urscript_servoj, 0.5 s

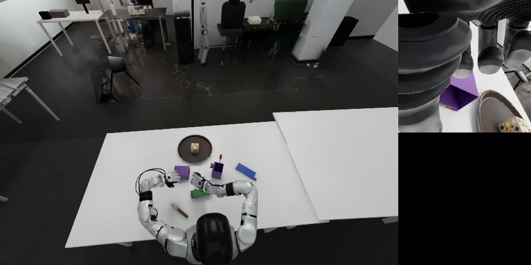R joints -89 -35 107 -14 -35 28 18, 333 38 118, 53 -20 -83, -33 -94 1, 46, tips -9 -72 133, -10 -131 132, 4 -79 86, 19 -84 84, 33 -87 74. L joints -50 58 -32 38 35 -71 -23, 315 172 127, 4 -2 -100, 43 -90 3, 34, tips -13 73 136, -14 120 135, -1 79 85, 14 83 83, 28 83 77. Camera -73 42 1062, 64 -2 -77, -6 -100 -2
servoj([-1.5605, -0.6176, 1.8734, -0.2456, -0.6030, 0.4889, 0.3141]) # right
rq_move(118) # right
set_thumb([-0.009, -0.072, 0.133]) # right
set_index([-0.010, -0.131, 0.132]) # right
set_middle([0.004, -0.079, 0.086]) # right
set_ring([0.019, -0.084, 0.084]) # right
set_little([0.033, -0.087, 0.074]) # right
servoj([-0.8729, 1.0100, -0.5617, 0.6562, 0.6105, -1.2464, -0.3961]) # left
rq_move(156) # left
set_thumb([-0.013, 0.073, 0.136]) # left
set_index([-0.014, 0.120, 0.135]) # left
set_middle([-0.001, 0.079, 0.085]) # left
set_ring([0.014, 0.083, 0.083]) # left
set_little([0.028, 0.083, 0.077]) # left

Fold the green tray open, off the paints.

servoj([-1.5595, -0.6272, 1.6828, -0.3017, -0.2823, 0.5877, 0.5369]) # right
rq_move(121) # right
rq_move(150) # left
set_thumb([-0.013, 0.074, 0.135]) # left
set_index([-0.014, 0.120, 0.134]) # left
